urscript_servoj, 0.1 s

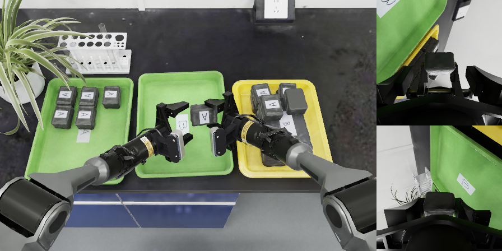R joints 22 107 -56 -58 -28 -29, 421 -43 141, 61 65 -45, -52 -11 -85, 53. L joints -26 105 -46 31 -39 44, 389 26 151, 66 -69 -31, 51 11 85, 84. Camera -25 6 896, 48 1 -88, 2 -100 -1
servoj([0.3791, 1.8743, -0.9815, -1.0084, -0.4815, -0.5147]) # right
rq_move(98) # right
servoj([-0.4608, 1.8320, -0.7989, 0.5454, -0.6786, 0.7704]) # left
rq_move(5) # left

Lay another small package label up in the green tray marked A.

servoj([0.3791, 1.8743, -0.9819, -1.0102, -0.4817, -0.5146]) # right
rq_move(220) # right
servoj([-0.4981, 1.8722, -0.8563, 0.4990, -0.6559, 0.7916]) # left
rq_move(2) # left
